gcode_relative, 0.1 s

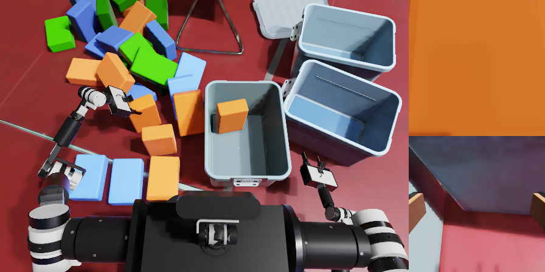R 404 -456 196, 93 3 -36, -10 -93 -35, 74. L 643 380 199, 25 -52 -82, -89 -45 1, 66. Camera -44 30 1406, 41 1 -91, 3 -100 0

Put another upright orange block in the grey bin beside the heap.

T2 G91 G1 X0.4 Y0.0 Z18.1 A0.0 B0.0 C0.0 S37.3
